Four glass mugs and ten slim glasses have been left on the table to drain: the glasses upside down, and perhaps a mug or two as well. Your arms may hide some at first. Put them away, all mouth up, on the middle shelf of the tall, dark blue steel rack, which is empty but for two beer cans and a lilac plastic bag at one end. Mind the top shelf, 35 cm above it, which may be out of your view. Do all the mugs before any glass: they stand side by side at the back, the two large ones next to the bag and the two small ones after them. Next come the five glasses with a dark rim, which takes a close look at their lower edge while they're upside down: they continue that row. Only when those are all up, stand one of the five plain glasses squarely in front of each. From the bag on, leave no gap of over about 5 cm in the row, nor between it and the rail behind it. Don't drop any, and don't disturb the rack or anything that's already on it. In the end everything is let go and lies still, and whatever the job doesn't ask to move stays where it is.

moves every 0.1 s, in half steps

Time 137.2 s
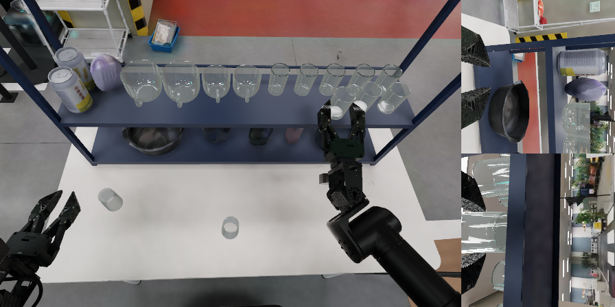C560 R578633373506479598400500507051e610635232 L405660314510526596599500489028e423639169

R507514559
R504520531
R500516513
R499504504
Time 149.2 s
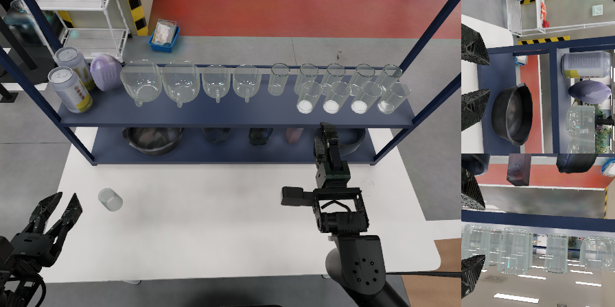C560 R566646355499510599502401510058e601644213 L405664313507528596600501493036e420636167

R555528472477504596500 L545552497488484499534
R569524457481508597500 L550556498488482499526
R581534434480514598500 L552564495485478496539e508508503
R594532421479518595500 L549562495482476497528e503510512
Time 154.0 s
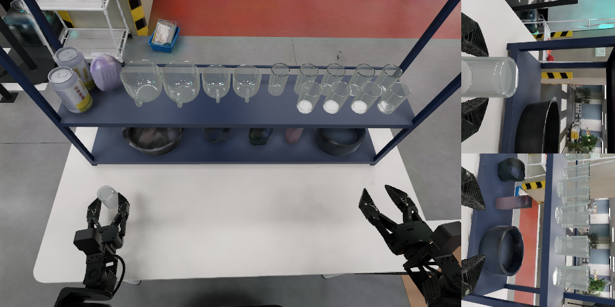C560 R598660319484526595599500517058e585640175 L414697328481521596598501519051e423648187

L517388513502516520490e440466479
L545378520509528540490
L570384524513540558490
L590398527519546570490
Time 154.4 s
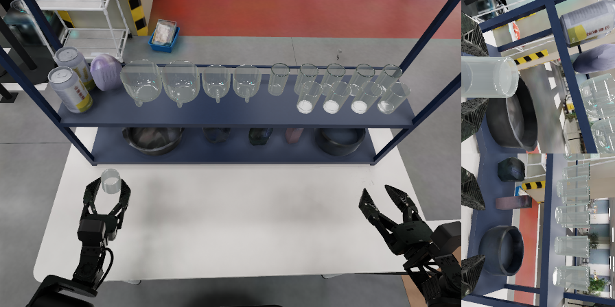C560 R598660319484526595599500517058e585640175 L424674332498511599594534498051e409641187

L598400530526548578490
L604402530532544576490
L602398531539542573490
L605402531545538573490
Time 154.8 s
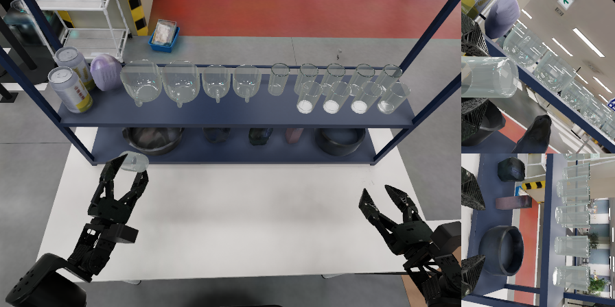C560 R598660319484526595599500517058e585640175 L445655338529494596557582489051e398636198

L603404534549532571490
L607410535551524568490
L610414535555516566490
L617426535557506564490
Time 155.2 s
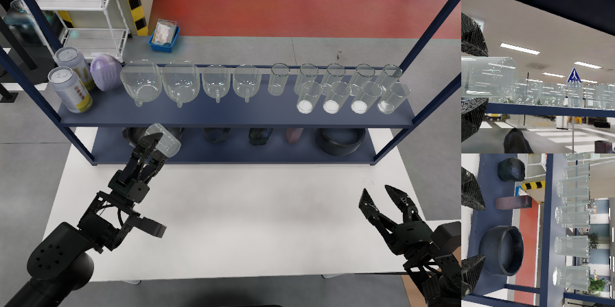C560 R598660319484526595599500517058e585640175 L468638345550480584507598519051e397637214

L623434534557500564490
L630446532554492564490
L630454535554484564490
L638468531549478564490
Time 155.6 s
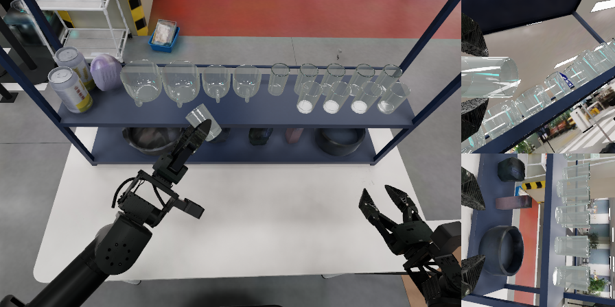C560 R598660319484526595599500517058e585640175 L494630352555475580456573552051e410644229

L636480530547472564490
L637492525541470565490
L634500526535466565490
L615502521527470556490
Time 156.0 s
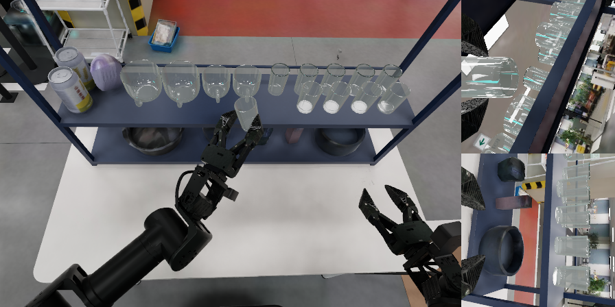C560 R598660319484526595599500517058e585640175 L520630358546477586418525551051e428648242

L599504516519476548490
L567502514513482535490
L551498506510488523490
L524498506506494512490
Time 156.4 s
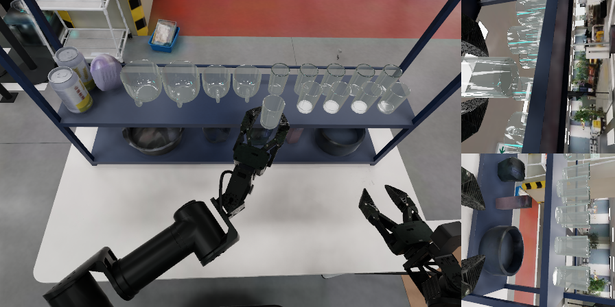C560 R598660319484526595599501517058e585640175 L532631360540479589409500541051e438646249

L511498499e498490516
Le491492511
L500496500
hold
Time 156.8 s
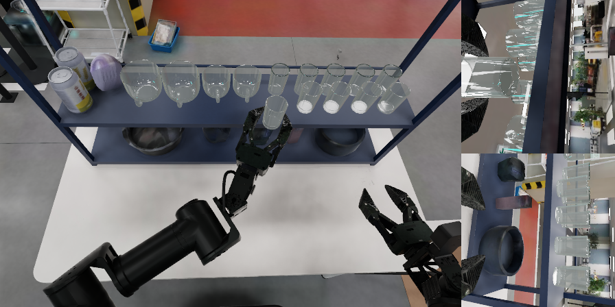C560 R598660319484526595599501517058e585640175 L533631360540480589409499541051e438645251

L497496500
L497496500
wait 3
L508502516
L514506534
L523512558
L529514573
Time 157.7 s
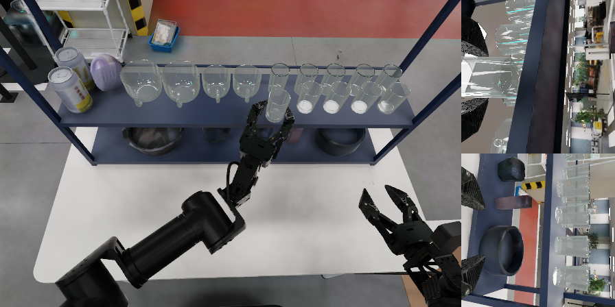C560 R598660319484526595599501517058e585640175 L537632368541479589409500541051e444643255

L527512566e550464549
L523512556e543462546
L515514532
L512520514
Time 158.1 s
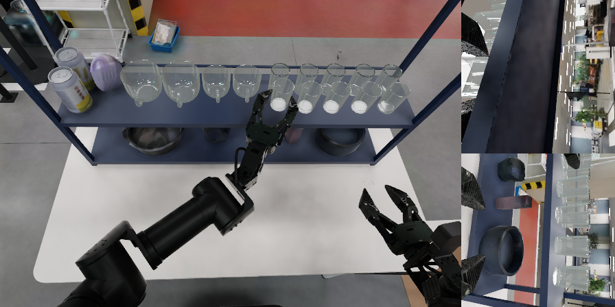C560 R598660319484526595599501517058e585640175 L540634378540479589409500541051e452638262

L505518504
L503508500
L504502498
L504502498
L504502498
L504502498
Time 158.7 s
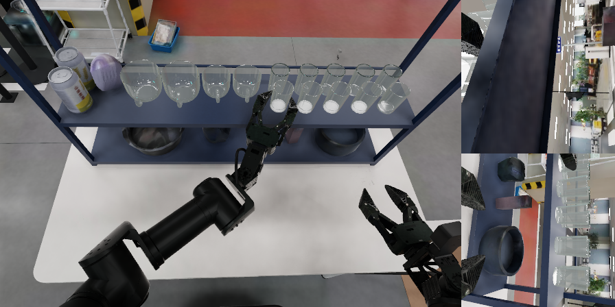C560 R598660319484526595599501517058e585640175 L540636378540479589409500541051e453638262

hold
hold
hold
L500500500498500499514
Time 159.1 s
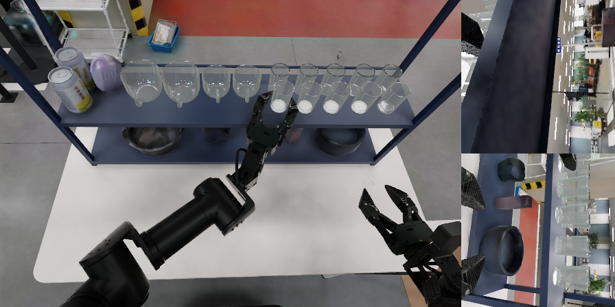C560 R598660319484526595599501517058e585640175 L541636378540479589409500541051e453638262

L500500500498500499508
L500500500500500500506
hold
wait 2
L491500483
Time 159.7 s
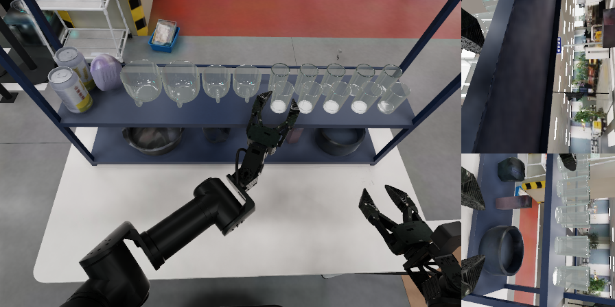C560 R598660319484526595599501517058e585640175 L541636377540479589409500541058e452639261

L481496462
L470496434
L465494412
L461494397500502500513e403510468
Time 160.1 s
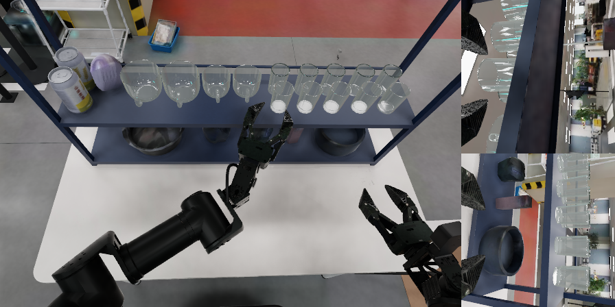C560 R598660319484526595599501517058e585640175 L533634364539479590408500540059e439642255

L459494393500502500513e406504465
L468494404500504500516
L472496418500504500510
L478498440500502500509
